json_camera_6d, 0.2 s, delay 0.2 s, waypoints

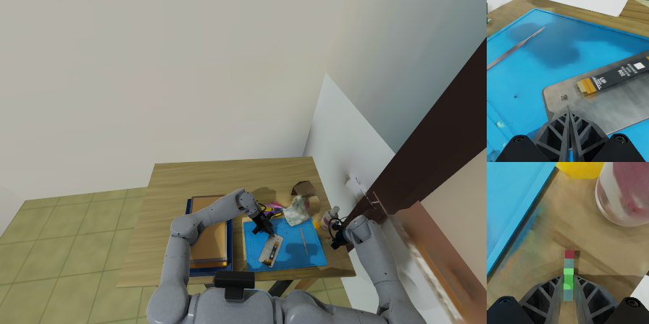R 453 400 1027, -11 52 85, 79 -47 38, 8. L 151 378 1058, 61 77 19, -69 63 -35, 0. Camera 1061, -3 -66 -75
{"right": {"position": [0.453, 0.400, 1.027], "rotation": [-0.599, -0.715, 0.360, 0.793, -0.472, 0.385], "gripper": 0.008}, "left": {"position": [0.151, 0.378, 1.058], "rotation": [0.388, -0.086, -0.918, -0.691, 0.632, -0.351], "gripper": 0.000}}

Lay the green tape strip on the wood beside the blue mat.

{"right": {"position": [0.454, 0.401, 1.028], "rotation": [-0.596, -0.714, 0.368, 0.796, -0.466, 0.386], "gripper": 0.002}, "left": {"position": [0.149, 0.381, 1.061], "rotation": [0.397, -0.084, -0.914, -0.691, 0.627, -0.358], "gripper": 0.000}}
